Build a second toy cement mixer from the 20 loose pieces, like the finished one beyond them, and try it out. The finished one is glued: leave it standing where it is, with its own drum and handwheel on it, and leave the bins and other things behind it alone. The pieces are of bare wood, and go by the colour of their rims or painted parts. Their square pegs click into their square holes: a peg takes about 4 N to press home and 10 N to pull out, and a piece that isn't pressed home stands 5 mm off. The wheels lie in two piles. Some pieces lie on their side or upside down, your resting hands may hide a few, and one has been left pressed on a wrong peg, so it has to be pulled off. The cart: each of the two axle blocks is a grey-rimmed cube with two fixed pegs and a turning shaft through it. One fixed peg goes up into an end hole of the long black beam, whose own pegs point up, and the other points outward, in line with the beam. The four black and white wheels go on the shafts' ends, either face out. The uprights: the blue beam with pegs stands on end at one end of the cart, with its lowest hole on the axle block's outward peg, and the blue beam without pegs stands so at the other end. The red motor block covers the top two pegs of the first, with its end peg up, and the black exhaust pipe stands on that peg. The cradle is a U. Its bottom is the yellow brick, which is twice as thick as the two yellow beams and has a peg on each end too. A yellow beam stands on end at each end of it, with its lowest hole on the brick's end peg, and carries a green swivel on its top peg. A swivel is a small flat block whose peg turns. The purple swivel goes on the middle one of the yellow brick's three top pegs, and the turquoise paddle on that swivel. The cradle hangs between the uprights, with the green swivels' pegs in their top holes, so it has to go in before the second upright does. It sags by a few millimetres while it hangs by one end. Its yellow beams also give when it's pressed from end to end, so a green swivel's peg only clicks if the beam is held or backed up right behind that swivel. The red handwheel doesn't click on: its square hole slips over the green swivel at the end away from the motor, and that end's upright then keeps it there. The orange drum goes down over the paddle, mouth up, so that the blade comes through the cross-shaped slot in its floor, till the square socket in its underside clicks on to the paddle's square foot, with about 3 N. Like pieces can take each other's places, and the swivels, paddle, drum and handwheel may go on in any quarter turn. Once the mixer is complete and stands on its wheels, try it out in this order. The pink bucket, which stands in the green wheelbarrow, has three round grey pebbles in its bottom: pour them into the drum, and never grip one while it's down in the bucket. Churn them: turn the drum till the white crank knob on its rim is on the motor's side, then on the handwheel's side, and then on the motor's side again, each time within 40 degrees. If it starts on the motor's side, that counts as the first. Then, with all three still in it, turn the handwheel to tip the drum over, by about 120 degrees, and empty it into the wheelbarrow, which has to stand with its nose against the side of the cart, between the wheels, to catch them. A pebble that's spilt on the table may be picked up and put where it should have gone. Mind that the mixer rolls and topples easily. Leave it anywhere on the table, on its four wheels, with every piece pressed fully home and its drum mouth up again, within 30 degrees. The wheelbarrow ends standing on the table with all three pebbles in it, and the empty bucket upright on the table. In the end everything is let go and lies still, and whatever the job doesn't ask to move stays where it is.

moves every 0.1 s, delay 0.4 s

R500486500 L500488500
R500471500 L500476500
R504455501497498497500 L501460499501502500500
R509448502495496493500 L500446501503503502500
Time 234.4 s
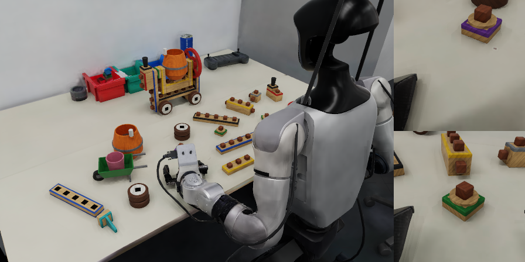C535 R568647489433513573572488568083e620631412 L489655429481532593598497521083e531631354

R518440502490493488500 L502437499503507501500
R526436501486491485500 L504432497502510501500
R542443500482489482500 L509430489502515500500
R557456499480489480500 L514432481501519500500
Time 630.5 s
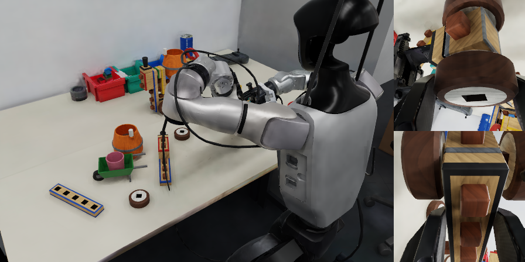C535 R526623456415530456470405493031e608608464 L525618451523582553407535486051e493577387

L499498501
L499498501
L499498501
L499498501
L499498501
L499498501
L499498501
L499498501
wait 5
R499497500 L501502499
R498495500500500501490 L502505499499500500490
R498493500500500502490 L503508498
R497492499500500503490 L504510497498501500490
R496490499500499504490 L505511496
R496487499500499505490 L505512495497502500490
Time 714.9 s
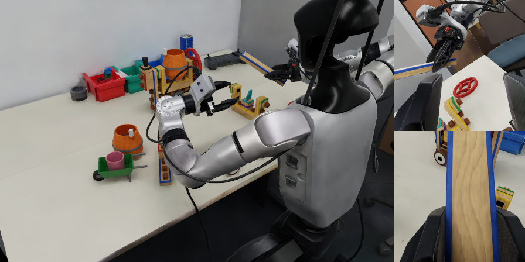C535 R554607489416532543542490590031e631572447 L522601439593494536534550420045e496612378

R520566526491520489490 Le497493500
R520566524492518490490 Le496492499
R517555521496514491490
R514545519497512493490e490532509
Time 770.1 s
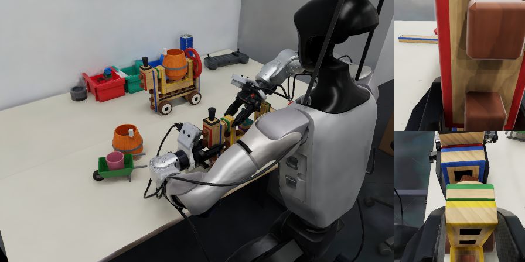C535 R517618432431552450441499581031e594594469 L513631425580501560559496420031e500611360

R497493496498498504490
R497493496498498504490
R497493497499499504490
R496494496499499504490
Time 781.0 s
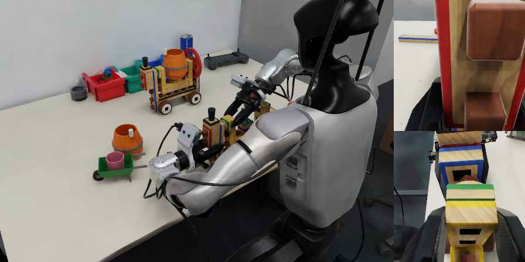C535 R517618432431552450441500581031e594594469 L513631425580501560560496420031e500611360

R497492492498498503490
R497492492498498503490
R497492493498498503490
R496492493498498503490
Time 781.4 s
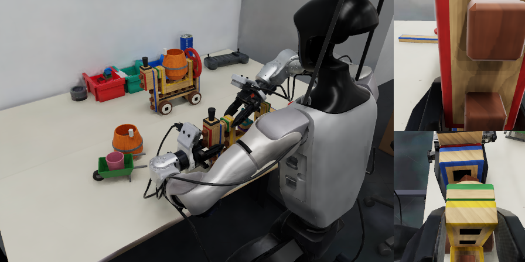C535 R517618432431552451441499581031e594594469 L513631425580501559559496420031e500611360

R496492493498498503490
R496491494498498503490
R496491494498498503490
R496492495498498504490
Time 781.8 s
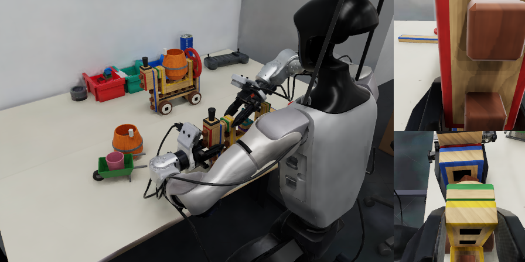C535 R517618432431552451442499581031e594594469 L513631425580501559559496420031e500611360

R496492495498498504490
R495492495498498504490
R495492496498498504490
R495493496499498504490
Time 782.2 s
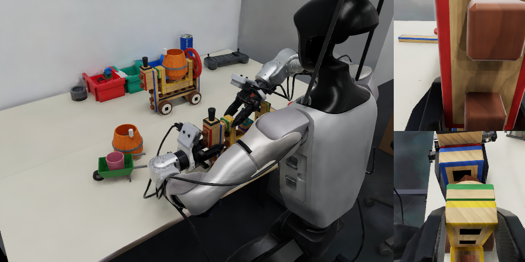C535 R517618432431553450441500581031e594594469 L513631425580501559559496420031e500611360

R500500500500500500490
hold
hold
R500499498
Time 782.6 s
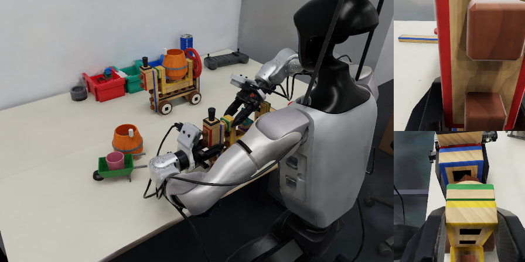C535 R517618432432553450441501581031e593594469 L513631425580501559559496420031e500611360

R500499498
R499499498
R499499498
R499499498
R499499498
R500499498
R500499498
R499499498
R503498501
R507498503
R508497503499499502490
R508498501500498503490
R505497500500498504490
R503496500501498504490
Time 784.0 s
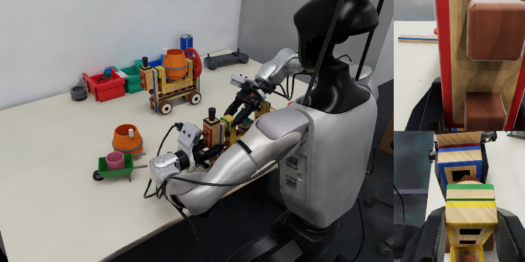C535 R517618433431553450441500581031e594593469 L513631425581501559559497419031e500611360

R502498500
hold
R499501501
R497501500
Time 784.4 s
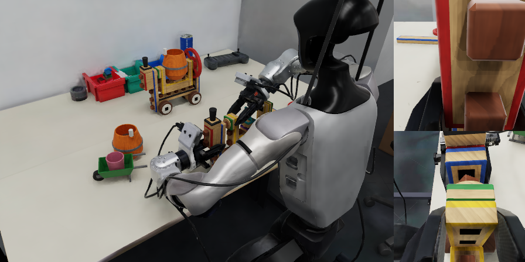C535 R519617432431549447439499579031e597594469 L514631425581500559559497419031e500612360

R497501499
R498501500
R499501502
R499501502
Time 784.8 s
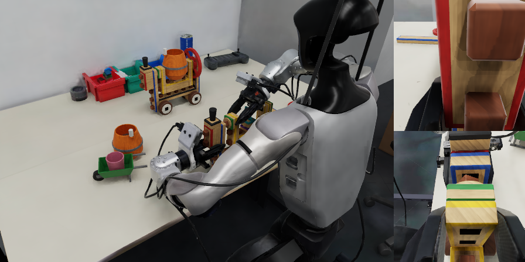C535 R519616431431548446438499578031e597594469 L513631425581500559559497419031e500612360

R499502503
R499503503
R500503502
R500503501
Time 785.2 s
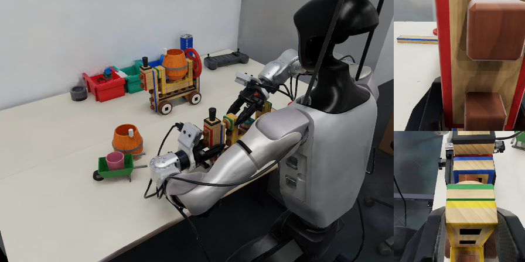C535 R519616431431548446438498578031e596594469 L513631425581500559559497419031e500612360

R501502500
R501502500
R501502501
R500502502
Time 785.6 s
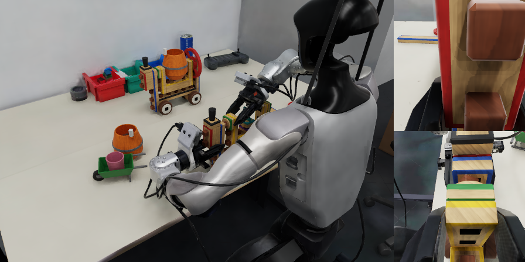C535 R519616431431548446438498579031e596594469 L513631425581500559559496419031e500612360

R500502502
R500502502
R500502502
R501502501
R501502501
R501502501
R500502502
R500502502
R500502502
R501502501
R500502501
R500502501
R501502501
hold
hold
R500502502
R500502502
R500502501
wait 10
R499500499
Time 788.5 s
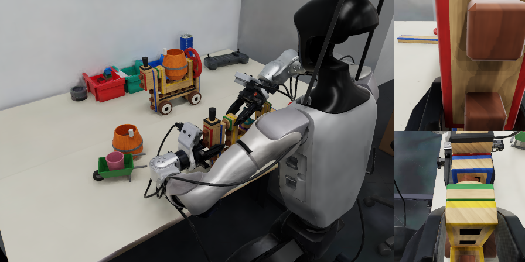C535 R519616431431549447438498579031e596594469 L513631425581501559559497419031e500612360

R498500499
R498499498
R498500499
hold
R499499499
R500499500
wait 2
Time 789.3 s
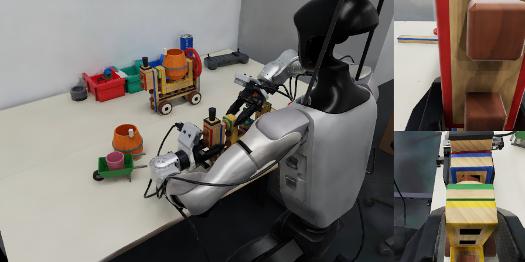C535 R518617431431549447439499579031e596594469 L513631425581500559559496419031e500612360

hold
R500499500
hold
hold
hold
R500499500
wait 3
R500498500
R499499500
R498499500
R497500499
R497500498
R498500498
R499500498
R501500499
R501499499
R501499499
R501498499
R501498499
R499498498
R497498498
R497497498
R498497499
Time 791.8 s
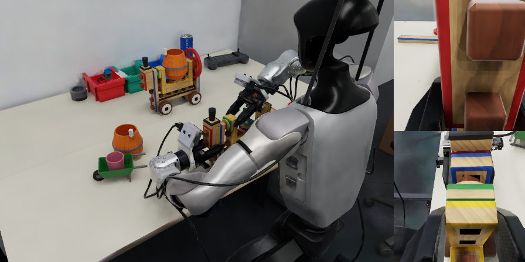C535 R518617431431549447439498579031e596594469 L513631425581500559559496419031e500612360

R498497500
R498498500
R498498500
R498498500
R499498500
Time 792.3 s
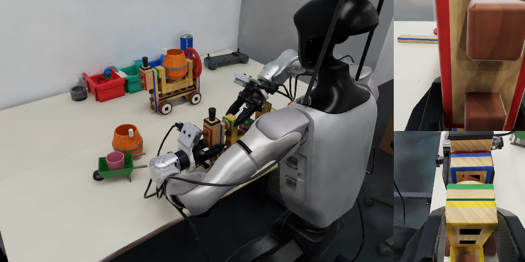C535 R518617431431550447439498579031e595594469 L513631425581500559559496419031e500612360

R499499500
hold
R499500499
hold
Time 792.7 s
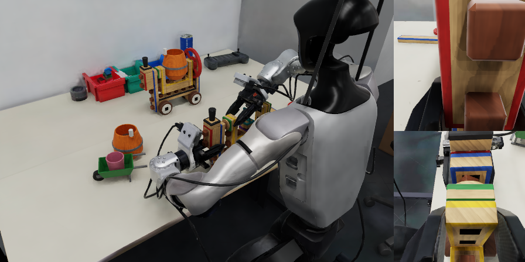C535 R518617431431550447439499579031e595594469 L513631425581500559559496419031e500612360

R500500499
R501500500
R501500500
R501500499
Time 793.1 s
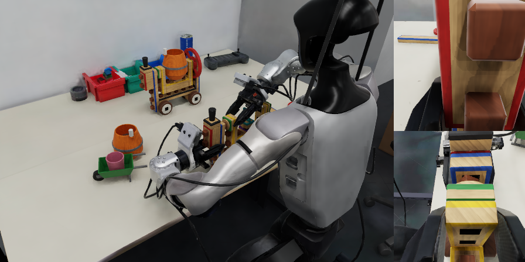C535 R518617431431549447438499579031e595594469 L513631425581500559559496419031e500612360

R500500498
R499499497
R499499497
R500499498
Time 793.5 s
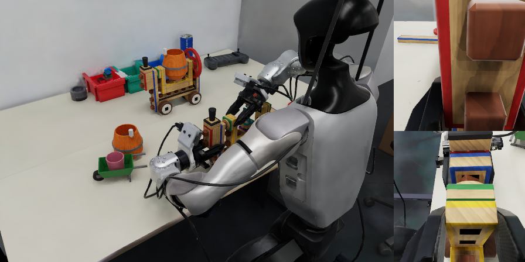C535 R518617431431549447439499579031e596594469 L513631425581500559559497419031e500612360

R499497496
R499496495
R499496495
R499496496
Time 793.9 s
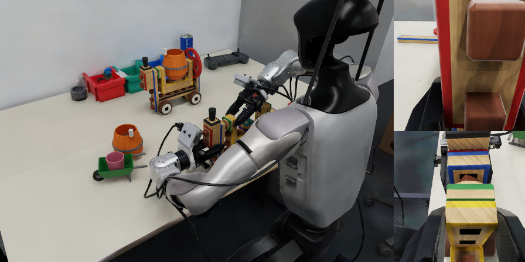C535 R518617432430549448439498580031e596594469 L513631425581500559559497419031e500612360

R498495497
R498495497
R498495498
R499495497
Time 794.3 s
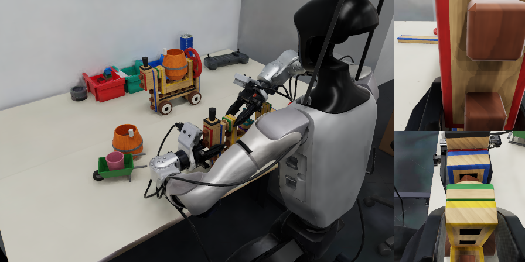C535 R518617432430550448440498580031e595594469 L513631425581500559559497419031e500612360

R499495497
R498496497
R498496497
R498496498
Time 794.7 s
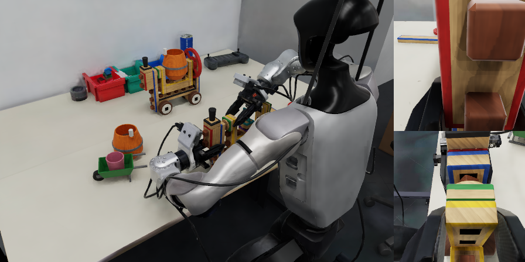C535 R518617432431550448440498580031e595594469 L513631425581500559559497419031e500612360

R498496498
R498497497
R498497497
R499497497
R499497497
R500497497
R500497496
R500497496
R501496495
R501496495
R501496495
R500495495
R500495495
R500494496
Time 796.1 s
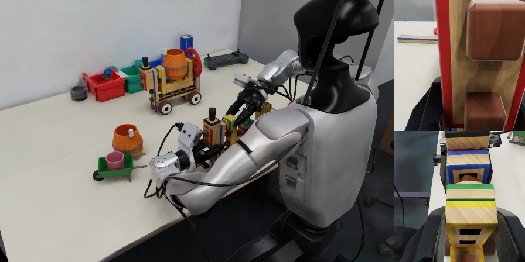C535 R518617431430550448440498580031e595594469 L513631425581501559559497419031e500612360

R500494496
R499493496
R498493497
R498493497
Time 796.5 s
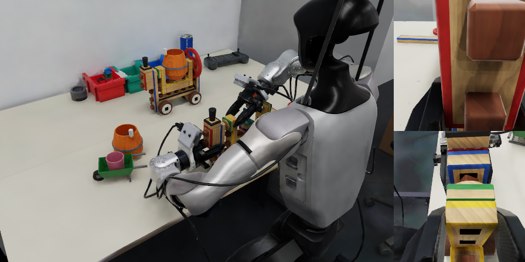C535 R518617431430550449440498580031e595594469 L513631425581501559559497419031e500612360

R497494497
R497494497
R497494498
R497494498
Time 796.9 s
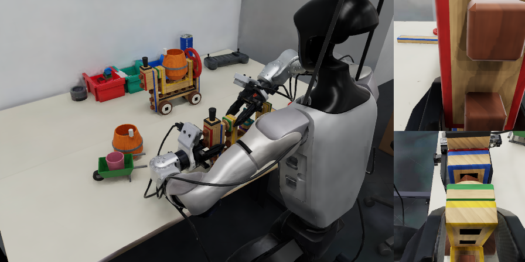C535 R518617431430551449440498580031e595594469 L513631425581500559559497419031e500612360

R497495498
R497495498
R498495497
R498496497
R498496497
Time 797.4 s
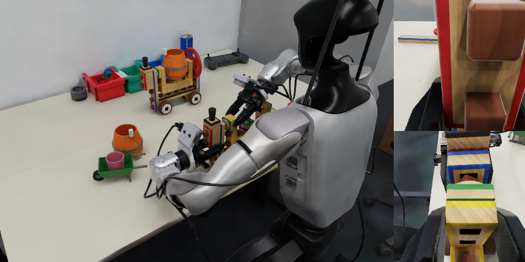C535 R518617432431551448440499580031e595594469 L513631425581501559559497420031e500612360

R498496497
R499496497
R499496496
R500496495
R500496495
R501496495
R501495495
R501495496
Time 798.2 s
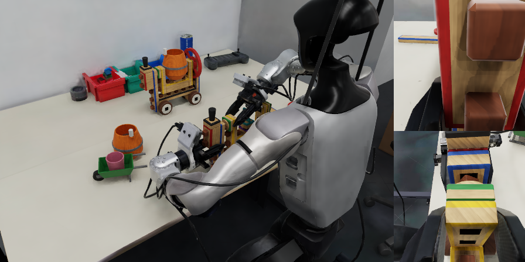C535 R518617432431550448440499580031e595594469 L513631425581501559559497420031e500612360

R500494496
R499494496
R498494496
R497493496
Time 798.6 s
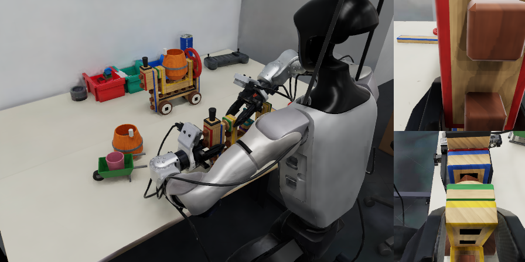C535 R518617431430550449440498580031e595594469 L513631425581501559559497419031e500612360

R497493496
R497493497
R497493497
R497493497
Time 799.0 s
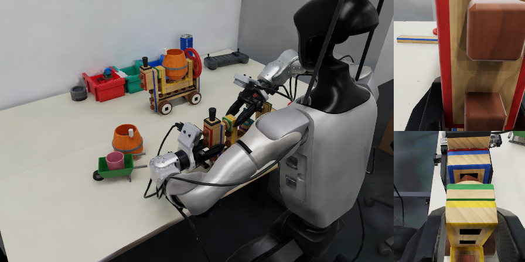C535 R518617431430551449440498580031e595594469 L513631425581501559559497419031e500612360

R498494497
R498494497
R498494497
R497495497
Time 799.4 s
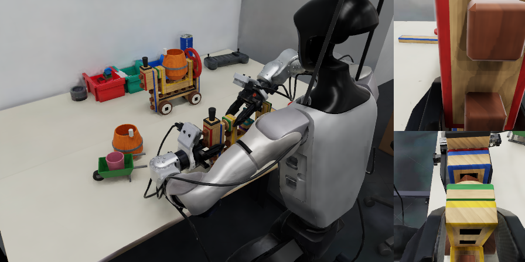C535 R518617432431551449440498580031e595594469 L513631425580501560560497420031e500612360

R497495497
R497495497
R498496496
R499496496
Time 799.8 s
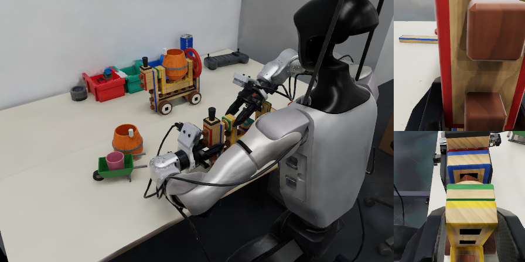C535 R518617432431551449440499580031e595594469 L513631425580501560560497420031e500612360

R499496496
R500496496
R501496495
R501496495
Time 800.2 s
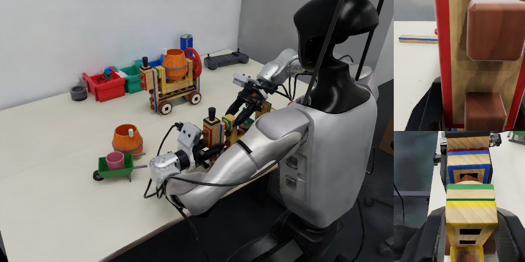C535 R518617432431551449440499580031e595594469 L513631425580501560560497420031e500612360

R501495496
R500495496
R499495496
R499494496
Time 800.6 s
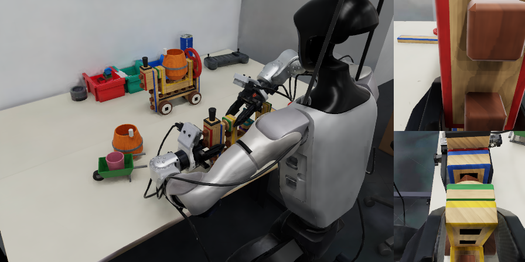C535 R518617431431550448440499580031e595594469 L513631425581501559559497419031e500612360

R499494495
R499494495
R498493495
R498493496
R498493496
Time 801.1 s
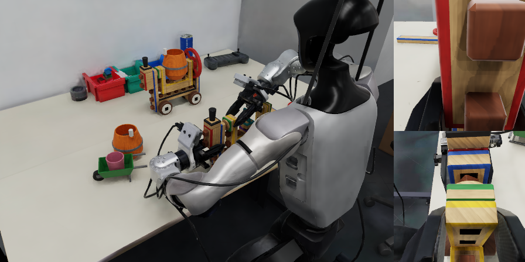C535 R518617431430550449440498580031e595594469 L513631425581500559559497419031e500612360

R497493497
R497493497
R497493497
R497494497
